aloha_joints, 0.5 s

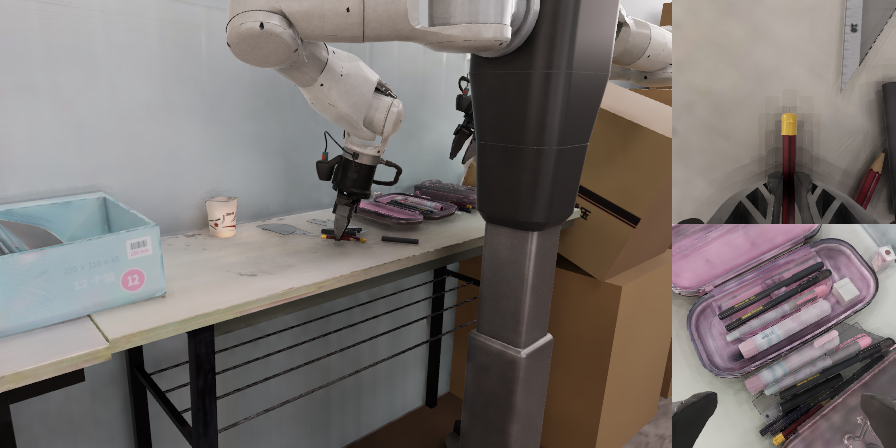R joints -155 -22 148 -132 34 47 49, 281 -283 142, 28 37 -89, 80 -60 0, 82. L joints 1 -47 33 -125 -155 -29 69, 295 141 21, 22 12 -97, 48 -88 0, 6. Camera -405 869 315, 68 -69 -26, -71 -70 1
[0.014, -0.816, 0.569, -2.176, -2.708, -0.509, 1.203, 0.07, -2.712, -0.387, 2.579, -2.297, 0.585, 0.829, 0.861, 1.00]

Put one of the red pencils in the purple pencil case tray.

[-0.058, -0.786, 0.529, -2.235, -2.750, -0.490, 1.261, 0.00, -2.712, -0.387, 2.579, -2.297, 0.585, 0.829, 0.861, 1.00]
